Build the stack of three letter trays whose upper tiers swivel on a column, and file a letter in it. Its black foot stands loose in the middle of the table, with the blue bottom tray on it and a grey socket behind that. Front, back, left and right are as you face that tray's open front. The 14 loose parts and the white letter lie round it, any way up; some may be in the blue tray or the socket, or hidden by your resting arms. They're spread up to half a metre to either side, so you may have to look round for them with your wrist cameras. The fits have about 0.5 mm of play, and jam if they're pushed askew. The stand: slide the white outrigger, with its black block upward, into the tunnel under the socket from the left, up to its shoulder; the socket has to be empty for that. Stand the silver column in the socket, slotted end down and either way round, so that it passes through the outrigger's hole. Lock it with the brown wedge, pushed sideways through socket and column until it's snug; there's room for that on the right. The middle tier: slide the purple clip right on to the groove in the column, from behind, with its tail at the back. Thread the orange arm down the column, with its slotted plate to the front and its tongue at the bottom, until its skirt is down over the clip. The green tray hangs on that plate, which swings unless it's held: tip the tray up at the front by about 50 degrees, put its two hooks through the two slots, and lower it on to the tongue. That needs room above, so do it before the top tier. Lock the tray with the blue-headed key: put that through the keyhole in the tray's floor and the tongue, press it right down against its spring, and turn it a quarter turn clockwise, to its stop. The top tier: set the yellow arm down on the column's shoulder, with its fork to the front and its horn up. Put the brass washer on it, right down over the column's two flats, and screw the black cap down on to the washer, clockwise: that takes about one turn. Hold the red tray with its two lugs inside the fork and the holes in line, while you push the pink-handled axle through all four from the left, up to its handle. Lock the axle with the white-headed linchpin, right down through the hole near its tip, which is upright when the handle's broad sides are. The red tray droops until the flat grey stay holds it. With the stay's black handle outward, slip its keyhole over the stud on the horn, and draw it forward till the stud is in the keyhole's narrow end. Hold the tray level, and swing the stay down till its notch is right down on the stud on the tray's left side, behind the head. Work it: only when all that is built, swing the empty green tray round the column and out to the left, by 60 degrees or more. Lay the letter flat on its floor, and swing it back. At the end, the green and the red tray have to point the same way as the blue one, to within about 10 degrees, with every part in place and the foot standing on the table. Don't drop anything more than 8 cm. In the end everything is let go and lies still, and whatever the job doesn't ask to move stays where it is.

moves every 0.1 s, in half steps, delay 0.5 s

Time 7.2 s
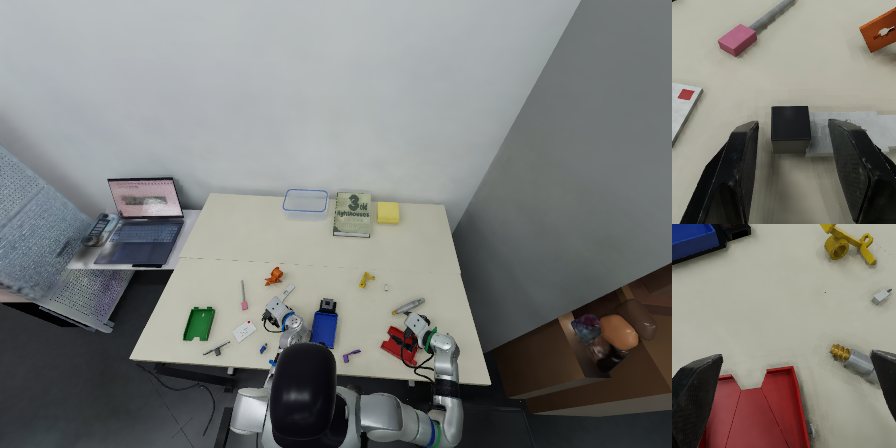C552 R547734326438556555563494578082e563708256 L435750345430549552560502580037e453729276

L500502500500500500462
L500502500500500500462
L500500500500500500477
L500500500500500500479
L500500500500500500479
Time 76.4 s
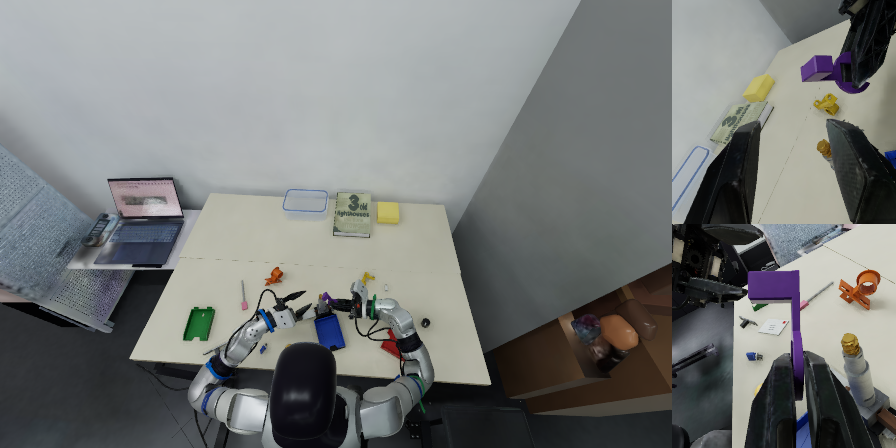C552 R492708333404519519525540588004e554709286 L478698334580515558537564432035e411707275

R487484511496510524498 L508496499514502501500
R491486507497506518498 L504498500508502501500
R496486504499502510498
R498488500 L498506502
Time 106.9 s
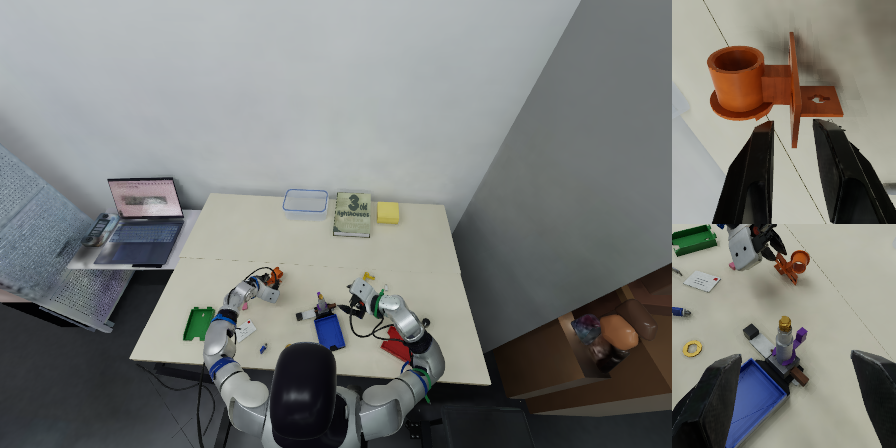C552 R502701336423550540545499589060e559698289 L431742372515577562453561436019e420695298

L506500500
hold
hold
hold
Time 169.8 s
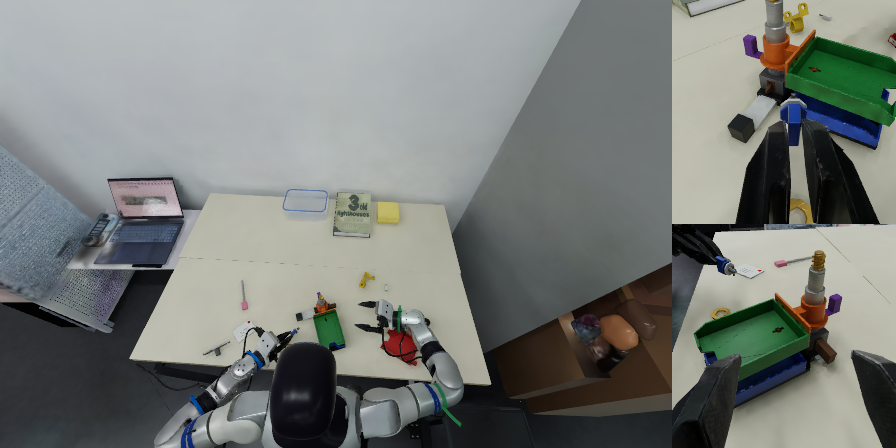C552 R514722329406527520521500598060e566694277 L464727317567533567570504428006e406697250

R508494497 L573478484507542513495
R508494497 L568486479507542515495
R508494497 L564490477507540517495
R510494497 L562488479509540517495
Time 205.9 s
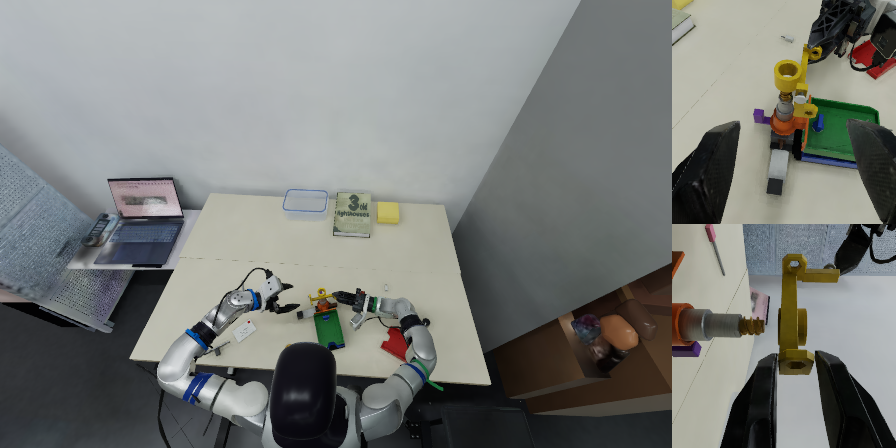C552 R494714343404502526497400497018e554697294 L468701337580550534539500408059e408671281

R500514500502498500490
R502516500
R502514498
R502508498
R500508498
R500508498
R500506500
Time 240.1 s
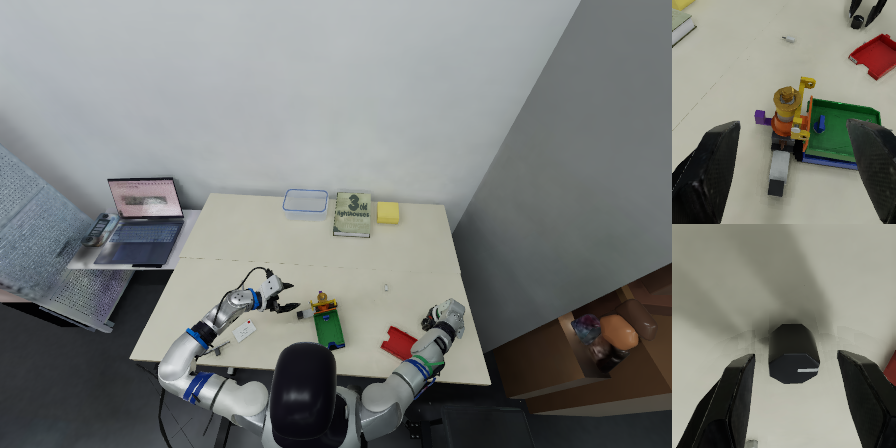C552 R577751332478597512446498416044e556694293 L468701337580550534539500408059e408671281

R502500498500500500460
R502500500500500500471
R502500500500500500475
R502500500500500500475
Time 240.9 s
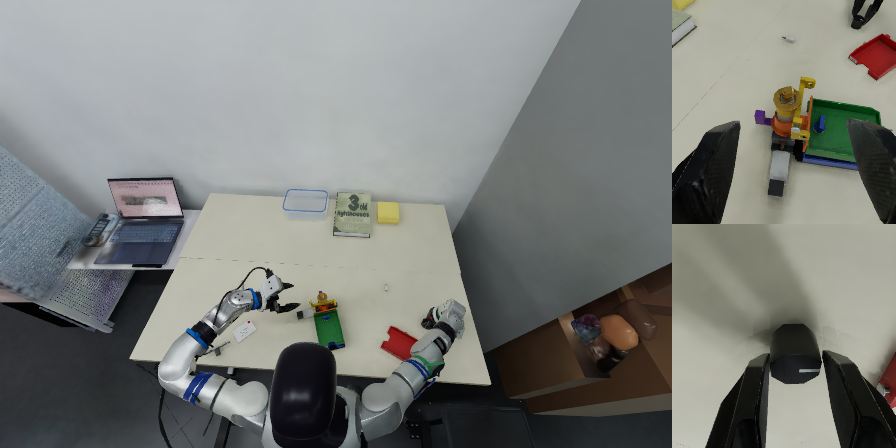C552 R577751333478597512445498416027e556694293 L468701337580550534539500408059e408671281

hold
R488476501504500500490 L485512513500492500500
R478454504508500503490 L468524528500484498500
R456446499510498503490e530366470 L461528533502480498500
R433468485504494502490 L462528529502480500500
R425480484502490504490 L466522526504482500500
R455494485 L477516516502488500500
R450494498500492502490 L477516514502490500500
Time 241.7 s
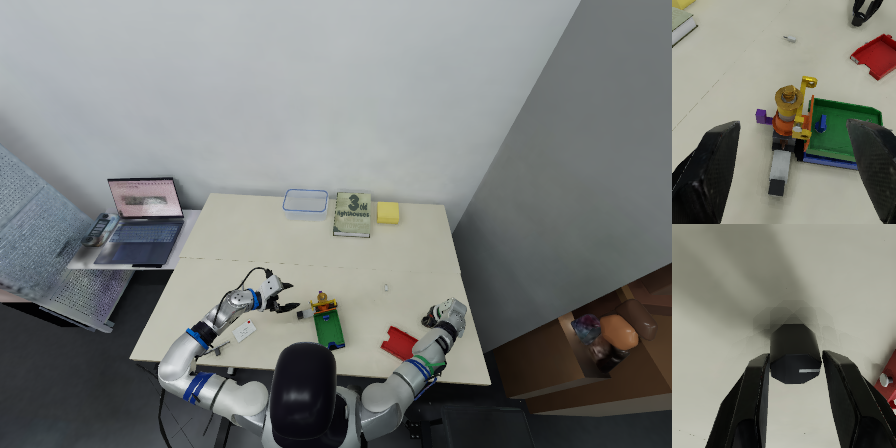C552 R577746335477596517445502417027e557690293 L467702338579549536541499409059e408672281

R439488513502490504490 L473520512502488502500
R420474526506488506490 L465524513502484502500
R443486516504490504490 L475516510502488502500
R440486520504490504490 L475516508502490502500
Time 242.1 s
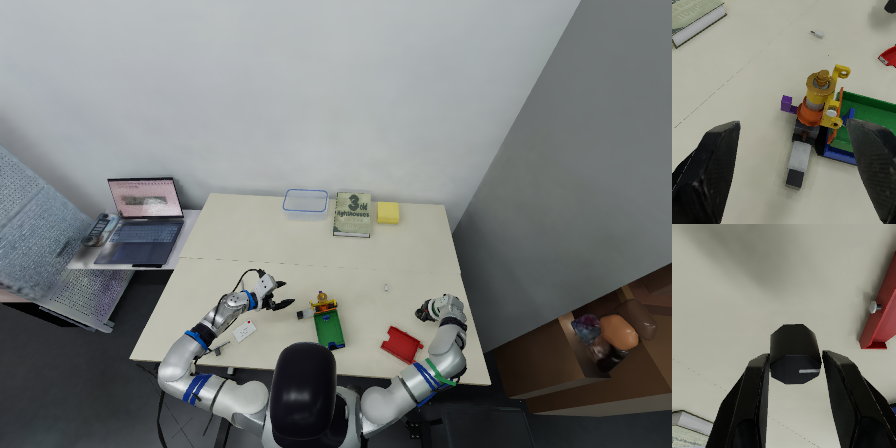C552 R568736336475594525445508417027e561670288 L461706343576548545551499414059e408673280

R432482529506488504490 L471520506500488502500
R417474536508486507490 L463526505500484504500
R434480527506488506490 L474518504500488502500
R434480527505488508490 L474518500500490502500
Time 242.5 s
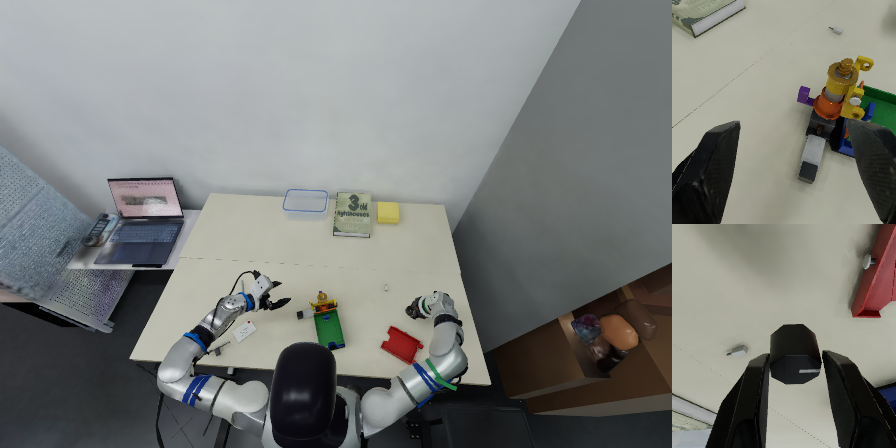C552 R559733338472592526448508415027e560666287 L457709345572547550558499418059e407674279

R427476533507488509490 L472520498500488502500
R411470539509486509490 L464524497500484504500
R434476529508490507490 L476516498500490502500
R432476523506488506490 L476516494498490502500
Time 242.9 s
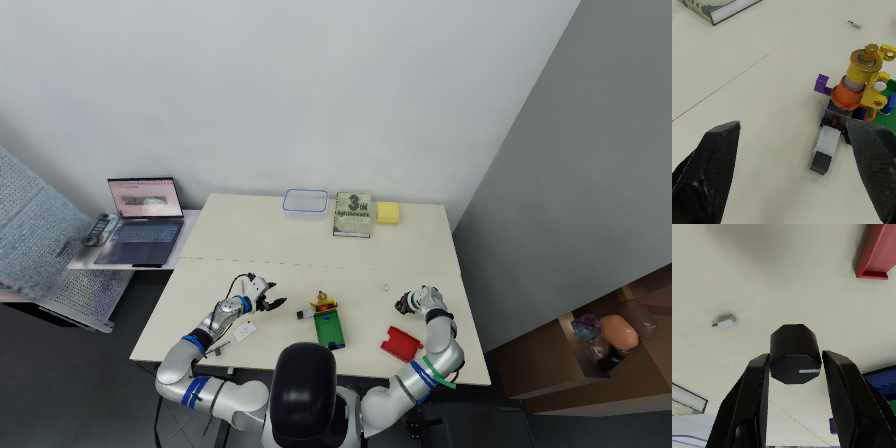C552 R550731342469591526453509412027e558664289 L452713346568548556564500423059e407674278

R426472524506488506490 L473518492496488502500
R408466529506484506490 L465524489496484502500
R432472521506488506490 L479516492496490500500
R435470517504488504490 L477516490498490500500
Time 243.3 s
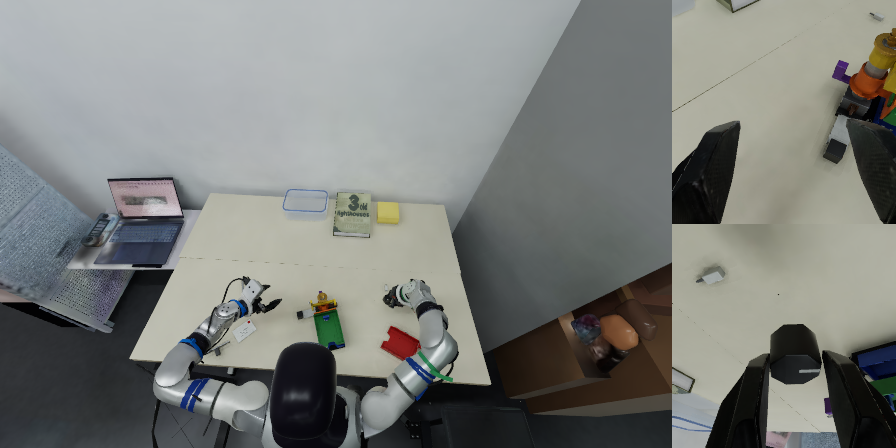C552 R540728346465590527457510410027e555663293 L447716346563549561569501428059e406674276

R429466515504488502490 L473518488496488500500
R411460515504484500490 L465522483496484502500
R433470509502488502490 L477516486496488502500
R434470503500488500490 L477514484496490502500
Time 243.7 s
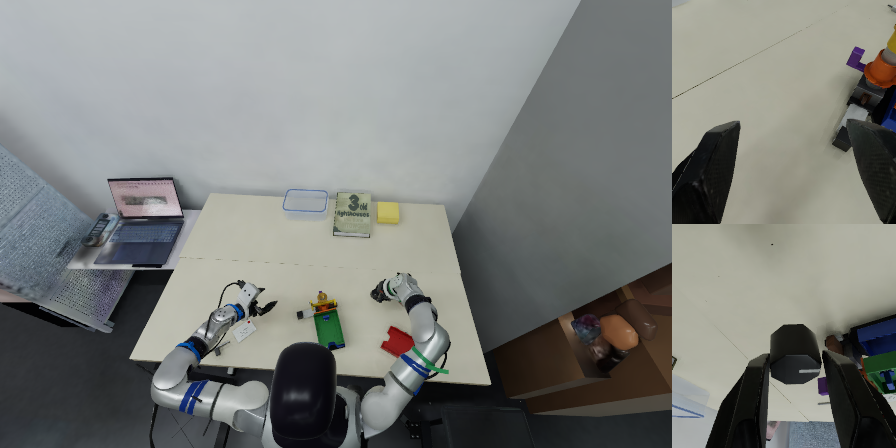C552 R531725349461589526462510408027e551662296 L443718345558550564573501432059e406673274

R428464501500486500490 L473518482496488502500
R412458499498482498490 L466522477494486502500
R436468499500488500490 L477516482496490500500
R436468499500488498490 L479514482496492502500
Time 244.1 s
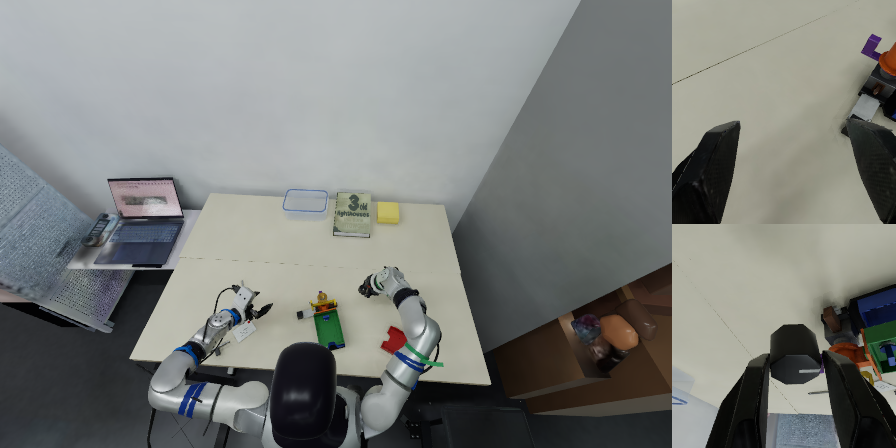C552 R519721352459588523469511406027e545660299 L438721343553551568579500438059e406673272

R428464495498486496490 L477514480496490502500
R418462494498482494490 L474516478494490502500
R440470495498488498490 L481514483494492502500
R450480492496488496490 L485514485496494502500
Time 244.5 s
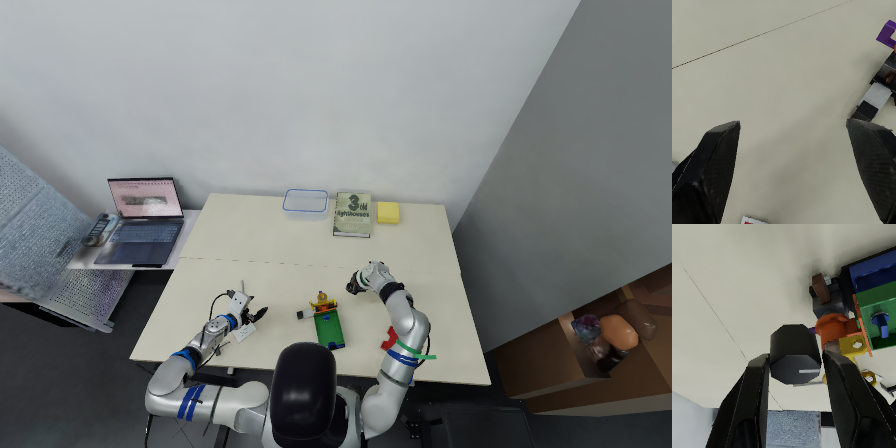C552 R509717352459589519475509404027e540658301 L434723341548553570582500443059e406671270

R453486486495486492490 L485514485496494502500
R453488484497486490490 L485514485496494502500
R463488489499488492490 L487512487496494502500
R471490492498492494490 L489510487496496502500
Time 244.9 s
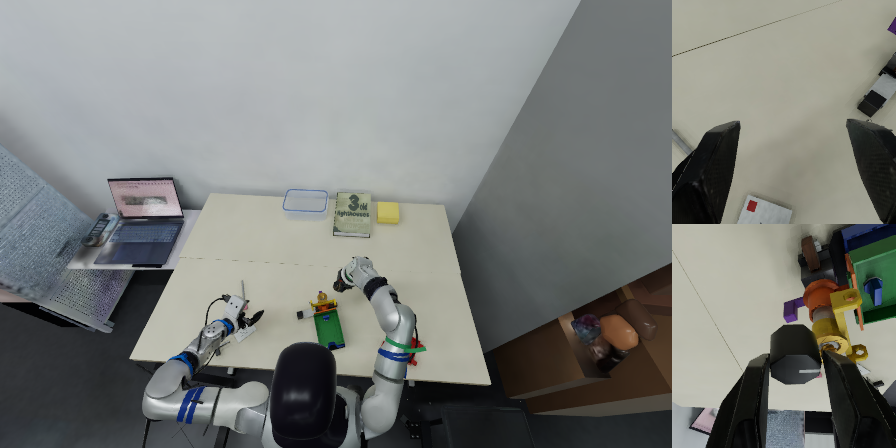C552 R497713351461591514483508402027e531656303 L430724338544554572585500448059e406670268

R477494492498492494490 L489510487496496500500
R483498491498492494490 L489512487496496500500
R485500489499492492490 L489512487494494500500
R487500489499492492490e474494496 L487512487494494502500
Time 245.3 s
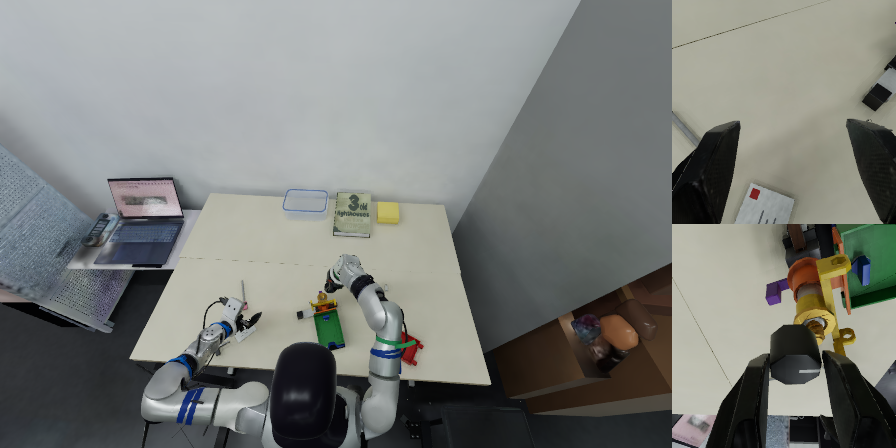C552 R490712349465593508490504401027e525656304 L429725337542555573587500450059e406670267

R489502489499492490490 L487512487494494502500
R490500493498494494490 L489514487496496502500
R494498496 L491512489
R496494500 L495508492
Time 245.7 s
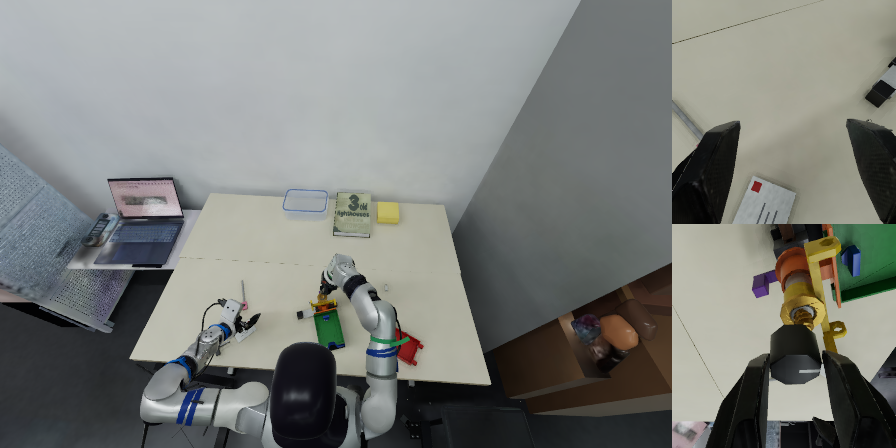C552 R487712347467594503494501400027e521656305 L427726336540555573588500452059e406669266

R496494500 L495508492
R496494500 L495508492
R496494500 L495508492
R496496502 L496508494
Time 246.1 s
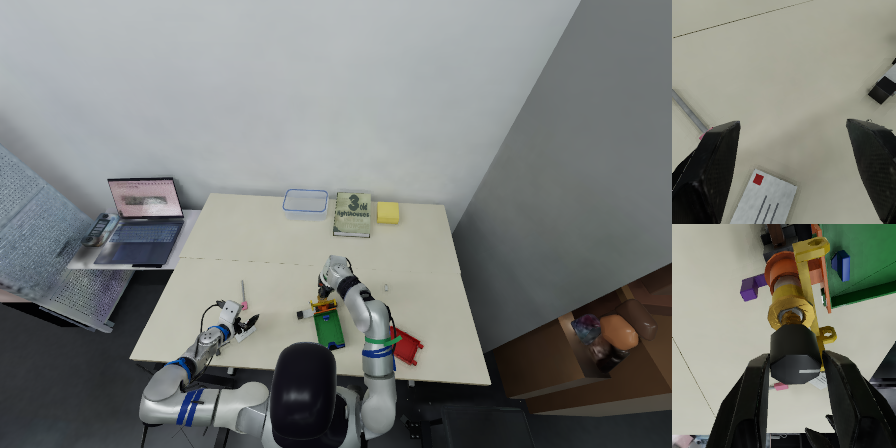C552 R486713345472596500497500400027e518656304 L426726335539556574589500454059e406669266

L498506496
hold
hold
hold
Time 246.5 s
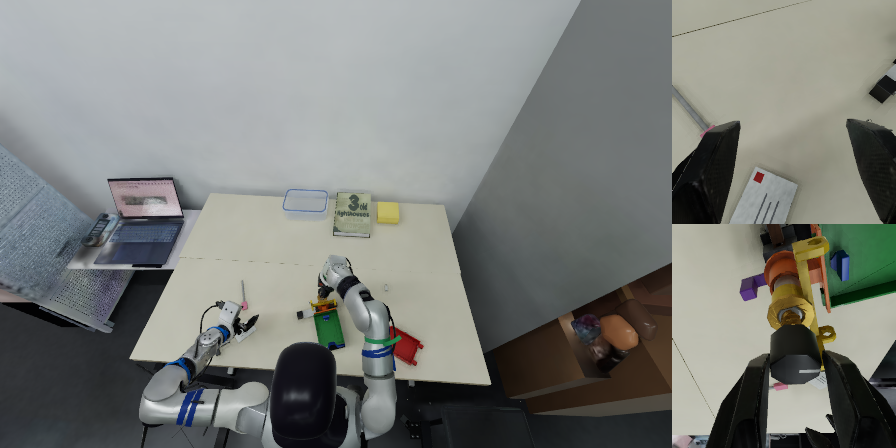C552 R486713345472596500497499400027e517656304 L426726335538556574589500454059e406669266

R500506498502500498490
R500512498
R500514496502500496490
R502510498
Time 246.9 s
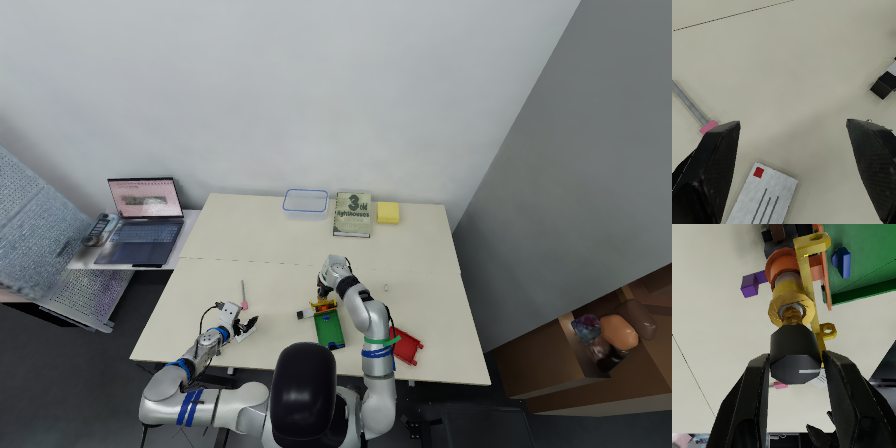C552 R485713345472596501498500400027e517656304 L425727334538557573589500455059e406669265

R504506498
R502504498
hold
hold
hold
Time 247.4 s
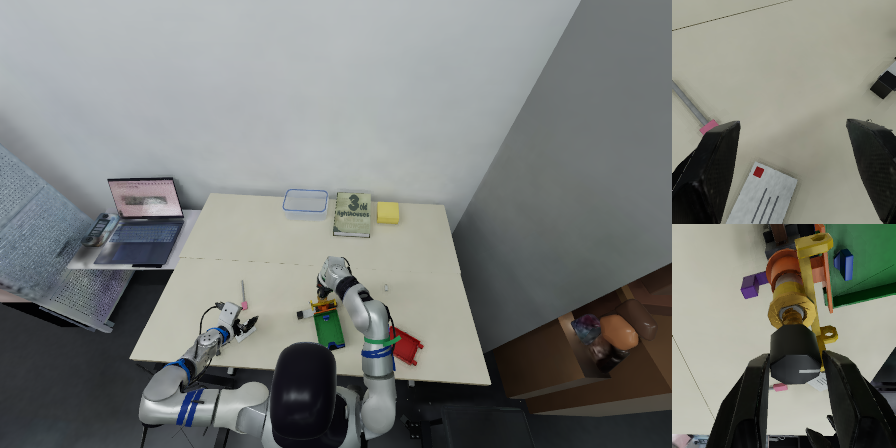C552 R485714345473596502498502400027e517656304 L425727334538557573589499455059e406669265

hold
hold
hold
R502500502
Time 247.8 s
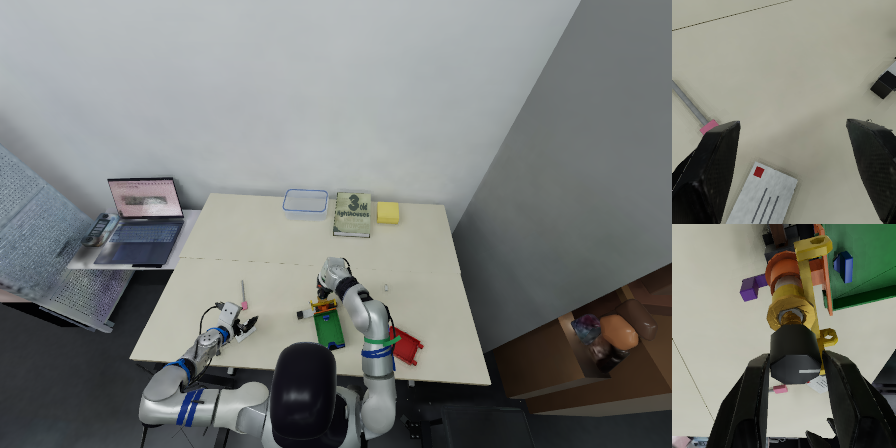C552 R485714345473596502498502400027e517656304 L425727334538557573589500455059e406669265

hold
hold
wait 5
R500502498500502498490
hold
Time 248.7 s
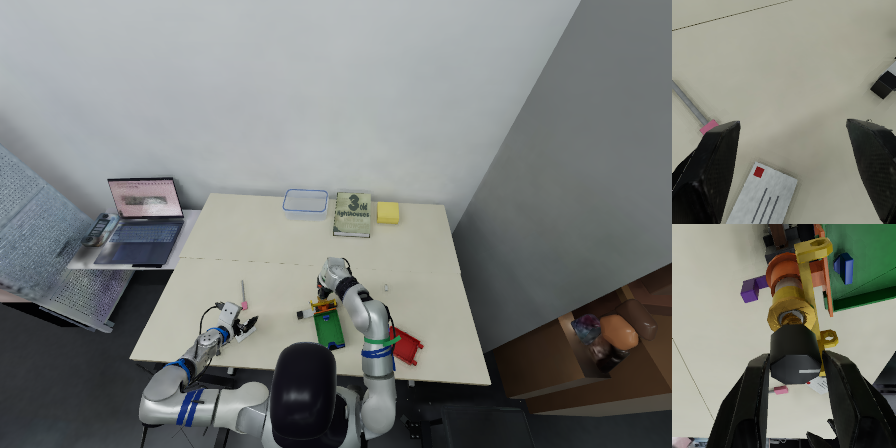C552 R485715345474596502498502400027e517656304 L425727334538557573589500455059e406669266

R500506498
R498508498
R498512500
R498516498
R498512498
R500510496
R500510494
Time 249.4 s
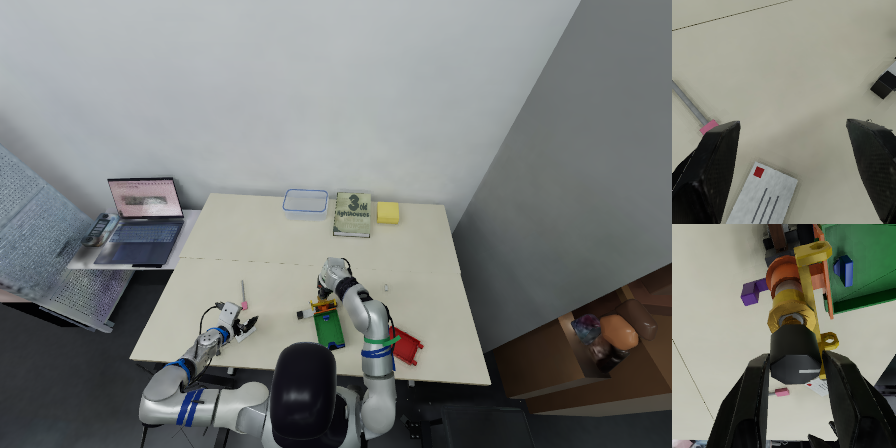C552 R486715345475597503497502400027e517656304 L425727334538557573589500455059e406669266

R500510494
R500510494
R500510494
R500508494
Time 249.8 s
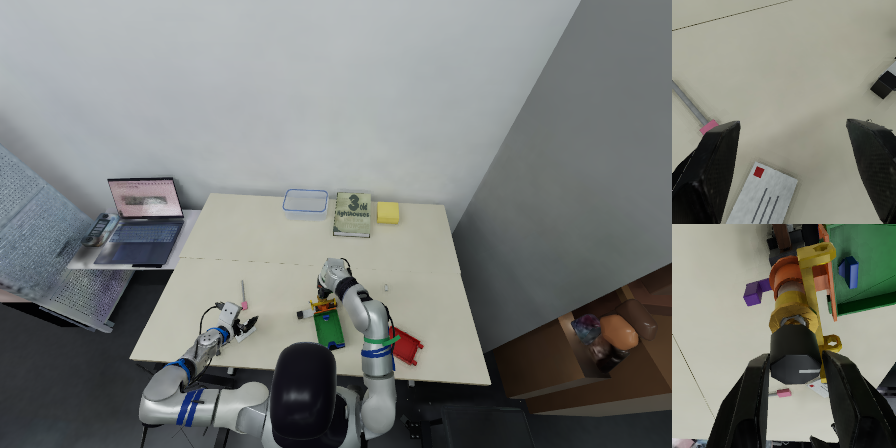C552 R486716346474597504497503400027e517656304 L425727334538557573589500455059e406669266

R500508494
R500508494
R500508494
R500508494
R500508494
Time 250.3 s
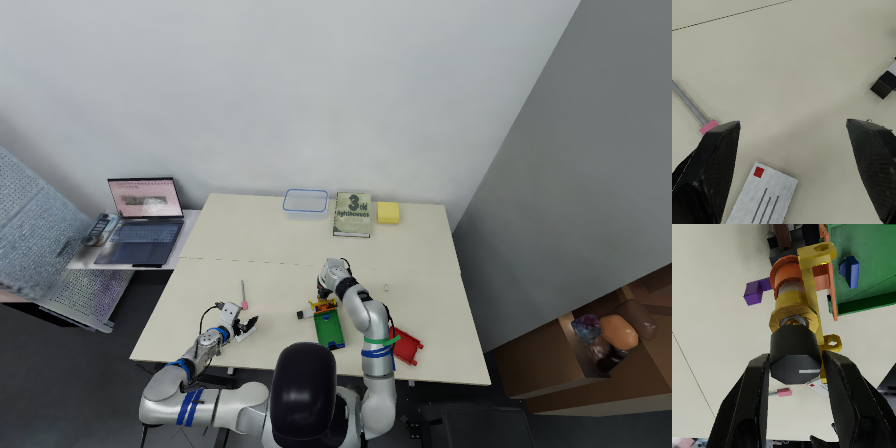C552 R485716346474596504497503400027e517656304 L425727334538557573589499455059e406669266

R500508494
R498498494
R498490494496502498490
R498490496
R498492500
R500492502
R500492504
R500492504
R500492504
R500492504
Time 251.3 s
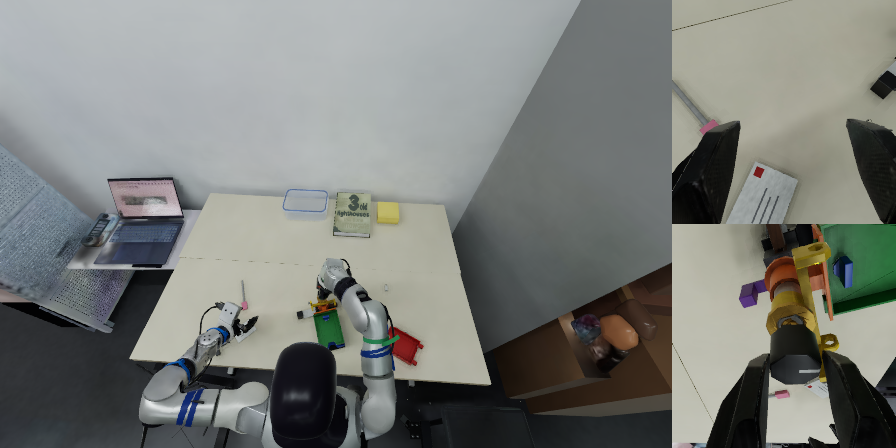C552 R485716345475597502497501400027e516656304 L425727334538557573589500455059e406669266

R500494502
R500496502
hold
hold
hold
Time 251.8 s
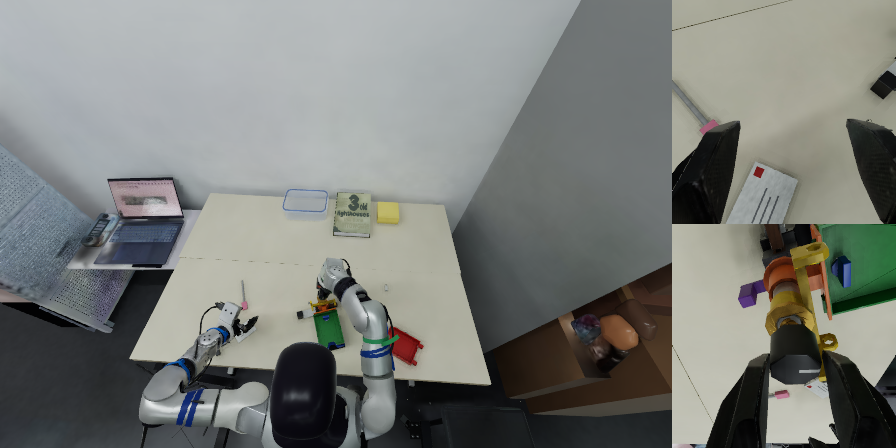C552 R485716345476597502496501400027e516656304 L425727334538557573589499455059e406669266

R498498500
R496498498502502500490
hold
R498500498
R498502498
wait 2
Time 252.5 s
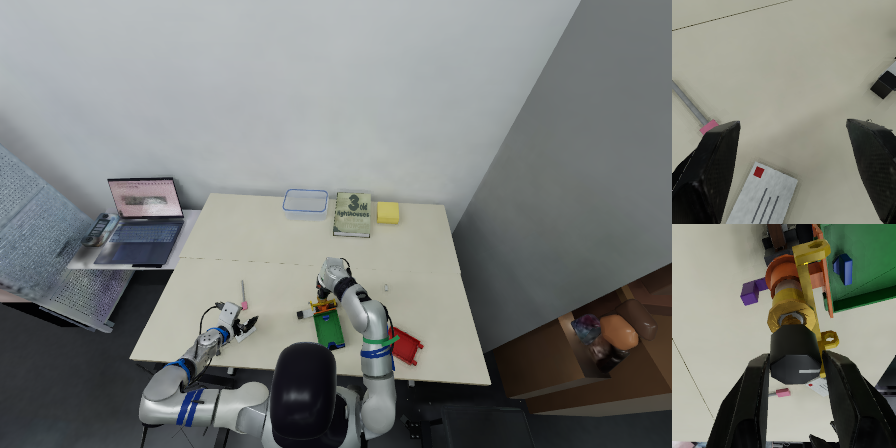C552 R485715345475597503496502400027e516656304 L425727334538557573589499455059e406669266

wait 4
R500502500
R500506500
R500510500
R500514500
R500516500
R500510500
R498506498
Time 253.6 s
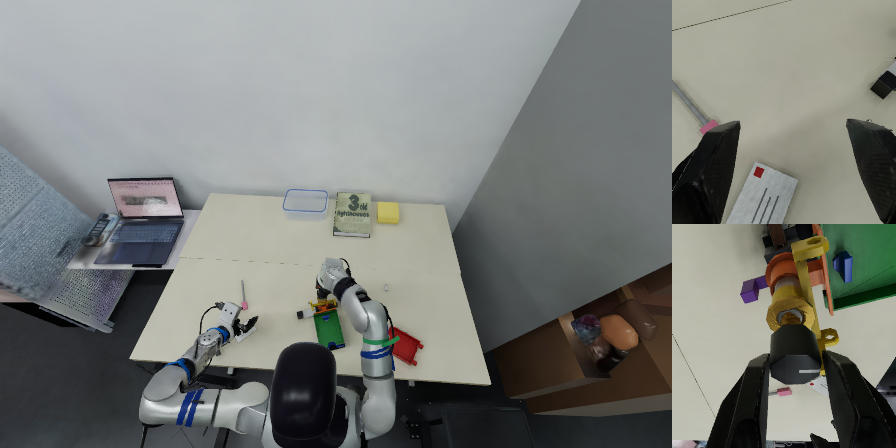C552 R485715345475597504495502400027e516655304 L425727334538557573589500455059e406669266

R498502498
hold
hold
R498504498500512500490
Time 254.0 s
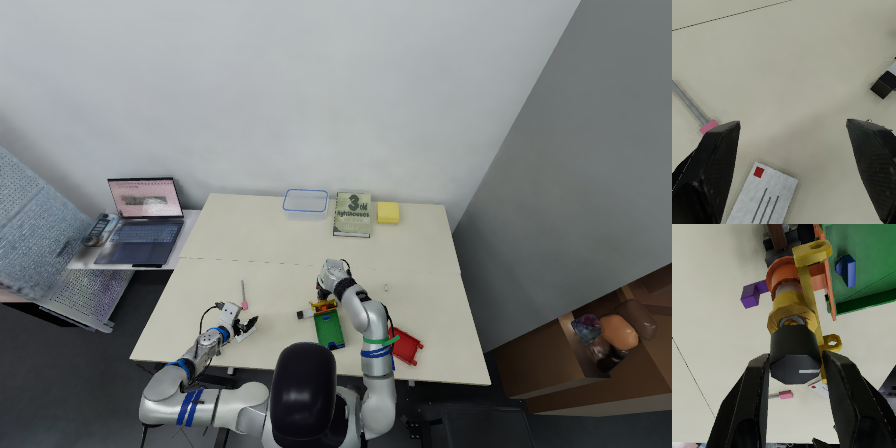C552 R485716345475597504495502400027e516656304 L425727334538557573589500455059e406669266

R498504500500526500490
R500504498500540500490
R498500500500544500490
R500500498498546502490
R500500500498546502490
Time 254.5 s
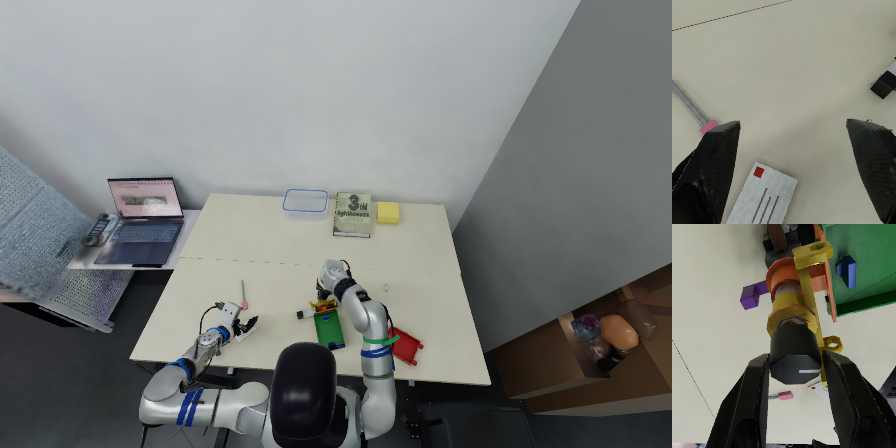C552 R485717345475597504494503400027e516656304 L425727334538557573589500455059e406669266

R500500500498546502490
R500500500500546500490
R500500500500546502490
R500500498498546502490
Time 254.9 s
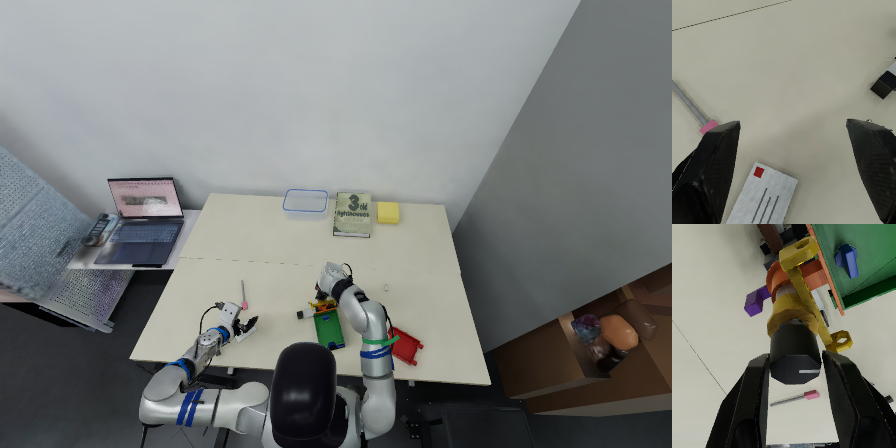C552 R485717345476597510473503404027e515655304 L425727334538557573589500455059e406669266

R498500498498546502490
R498500500498546502490
R498500498498546504490
R498502498498546504490e510510507
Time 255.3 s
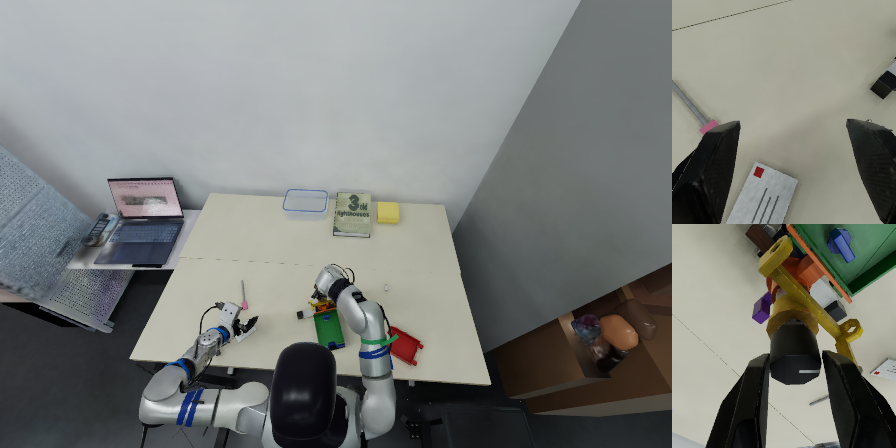C552 R485717345479597516448503415027e514655304 L425727334538557573589500455059e406669266

R500502498498546504490
R498498500498546504490
R498500498498546504490
R498500502500548504490
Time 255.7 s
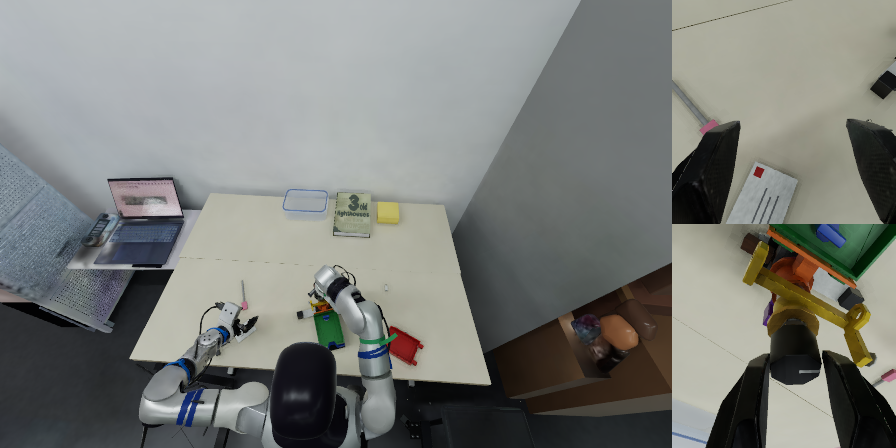C552 R485717345484596521427503432027e513656304 L425727334538557573589500455059e406669266

R498500500500546504490
R498500500500546502490
R498500500500546504490
R498500500500548504490
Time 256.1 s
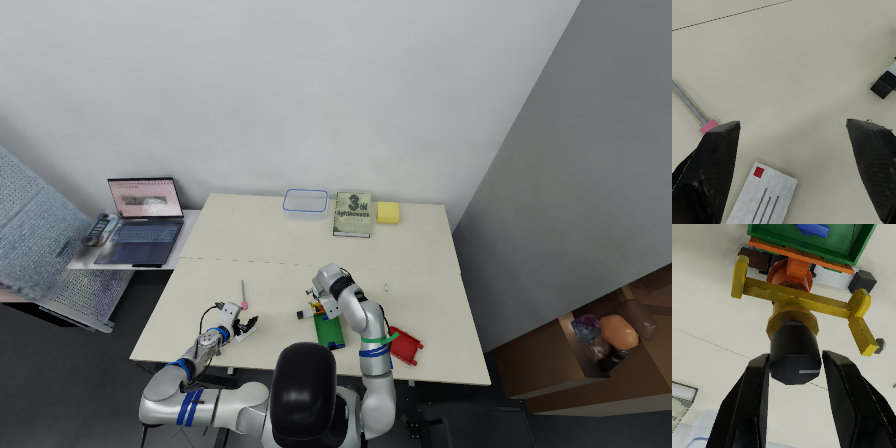C552 R485718345489596525411502454027e514657304 L425727334538557573589500455059e406669266

R498500500498548504490
R500500500500548504490e504504502
R498500500500548504490e502504502
R498500500500546504490
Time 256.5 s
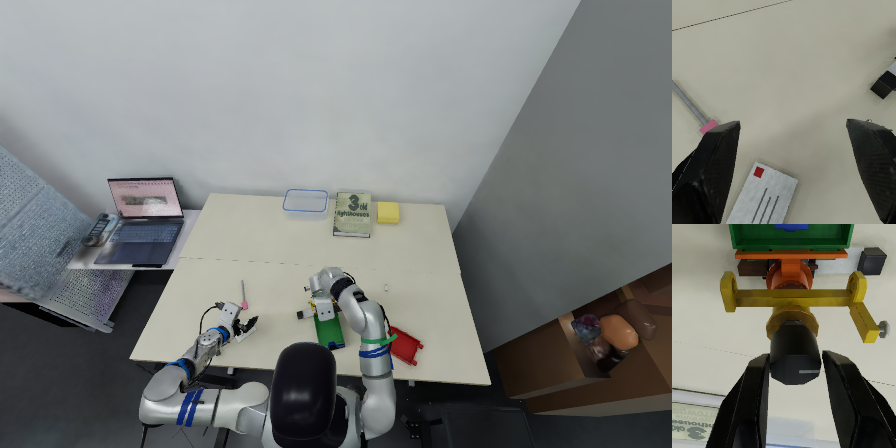C552 R485718345496596527402501480027e514656304 L425727334538557573589500455059e406669266

R498500500500546502490
R498500500500548504490
R498500500500548504490
R498500500500548504490
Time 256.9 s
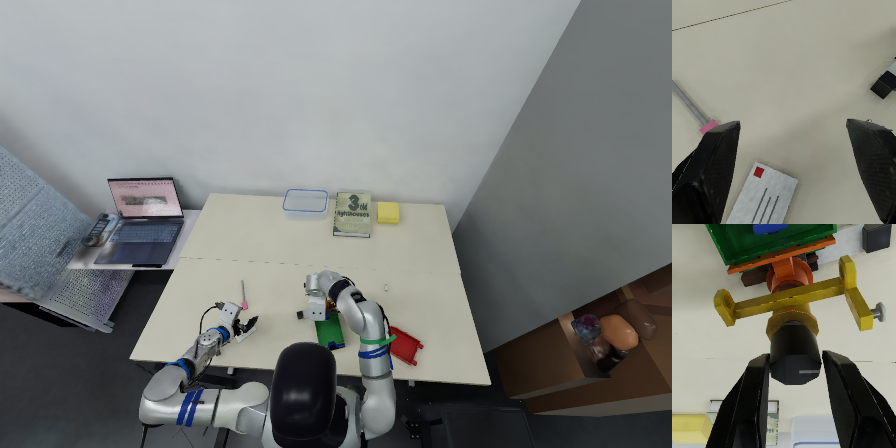C552 R486718345502596527400500507027e514656304 L425727334538557573589500455059e406669266

R498500500500546502490
R500500500500546502490
R500500500500546504490
R500500500500548504490
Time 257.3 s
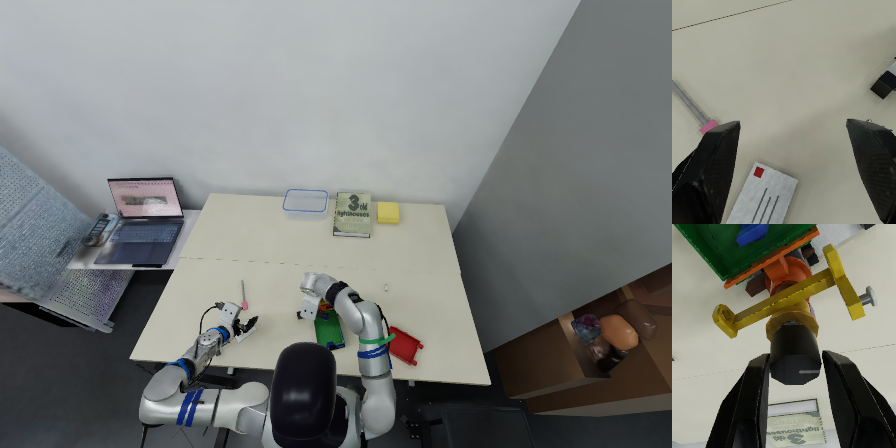C552 R486718345509596526406499534027e513657304 L425727334538557573589500455059e406669266

R500500502500548504490
R500500502500548504490
R502498502500548504490
R502498502500548504490
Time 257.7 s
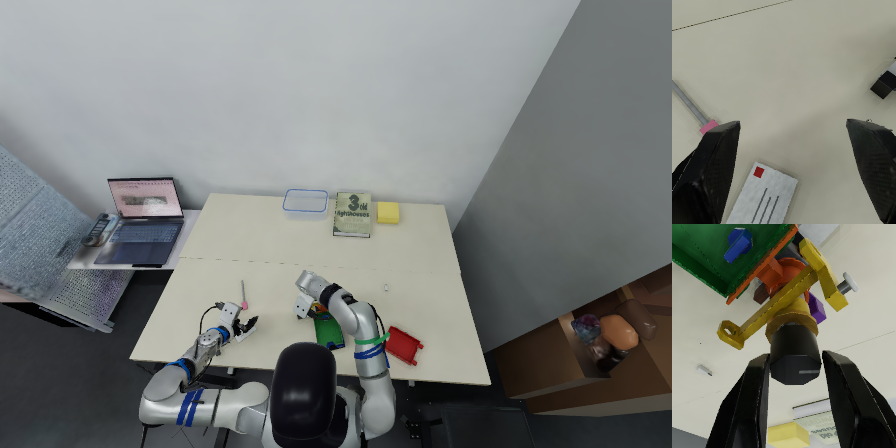C552 R485718345515596523418499558027e509658304 L425727334538557573589500455059e406669266

R502498502500548504490
R502498502500548502490
R502498502502548502490
R504498504502548502490
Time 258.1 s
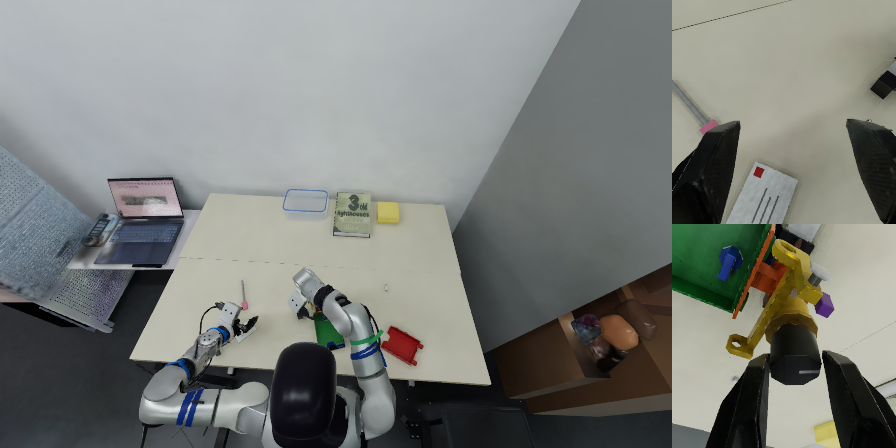C552 R485718345520596518437498578027e506660304 L425727334538557573589500455059e406669266

R506498504502532502490
R504498504502516502490
R506498502
R504498504
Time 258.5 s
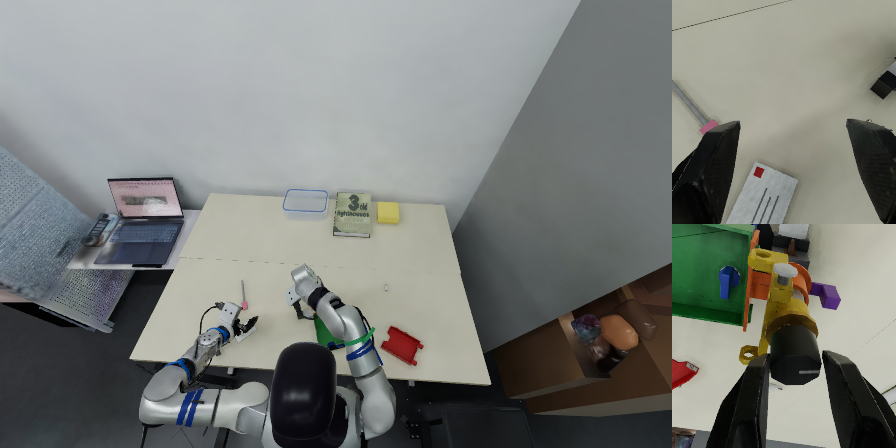C552 R485718345523597512461498592027e502664303 L425727334538557573589500455059e406669266

R504498502
R502498504
R504500502
R504498502
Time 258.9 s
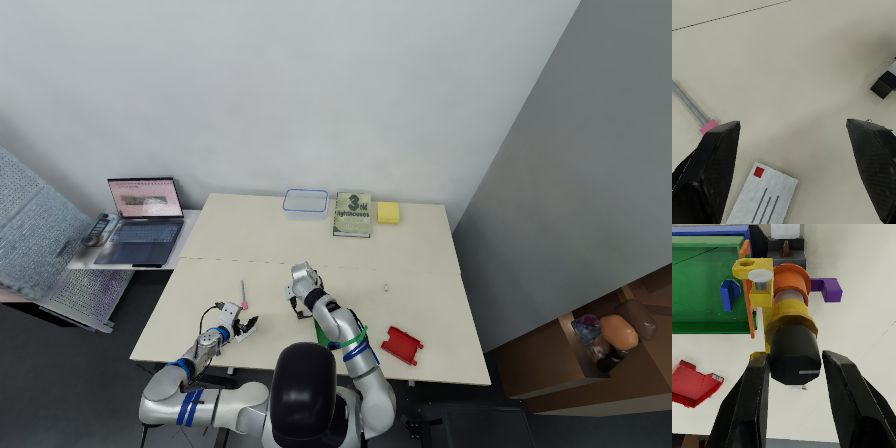C552 R485718345523597508476498597027e499668303 L425727334538557573589500455059e406669266

hold
hold
hold
R500500502500500498514
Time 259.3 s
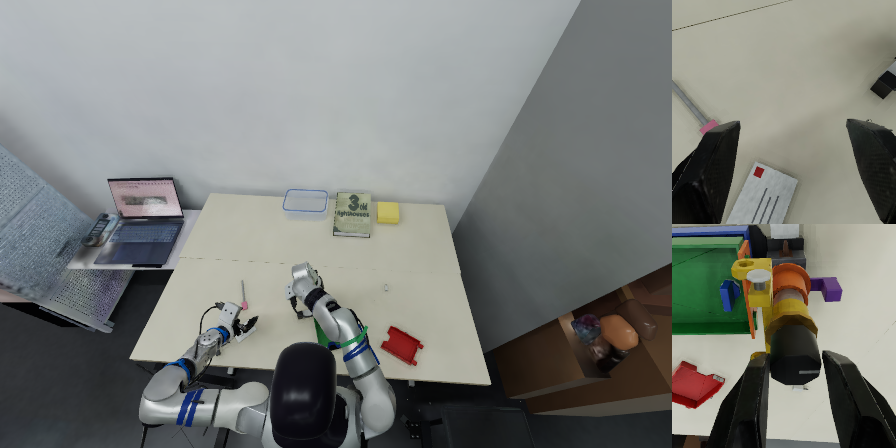C552 R485718345523597508477497597027e500668303 L425727334538557573589500455059e406669266

R500500502500500500513
R500500502500500500511
hold
hold
hold
